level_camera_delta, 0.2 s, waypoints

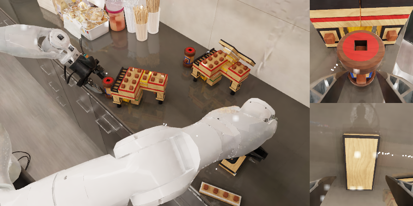R 277 744 390, 17 97 19, -76 0 65, 74. L -206 768 700, 67 70 -23, -32 0 -95, 42. Camera 807, 0 78 63, 100 0 0

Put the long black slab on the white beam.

R500500500500500500501 L499501500500500501502
